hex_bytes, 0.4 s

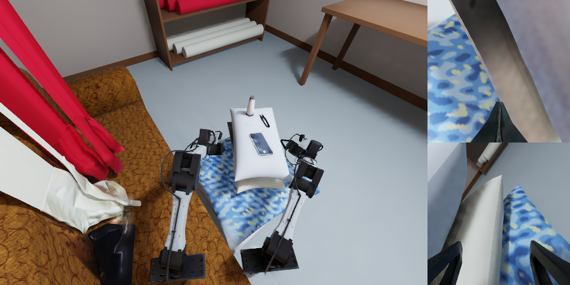R 426 927 724, -46 28 84, 68 72 13, 73. L 37 878 646, 63 64 43, 77 -50 -39, 0. Camera 1012, -2 78 62, 100 2 0

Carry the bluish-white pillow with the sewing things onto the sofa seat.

7FE7FA8077FF7FD8024308087FD7FE7ED7F87FAFFF
